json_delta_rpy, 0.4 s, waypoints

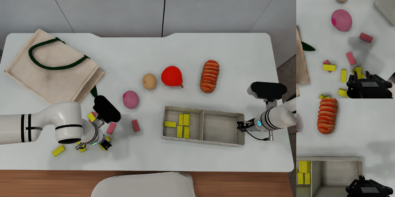R 267 -343 64, 0 0 -100, -12 -99 0, 2. L 236 163 49, 1 -4 -100, -73 -68 2, 32. Camera 149 -6 841, 30 1 -96, -1 -100 -1

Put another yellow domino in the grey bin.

{"right": {"position": {"x": 0.0, "y": -0.1, "z": 0.1}, "grip": 0.00}, "left": {"position": {"x": -4.5, "y": 8.8, "z": -8.3}, "rotation": {"roll": 1.8, "pitch": 0.3, "yaw": -4.0}, "grip": 0.51}}
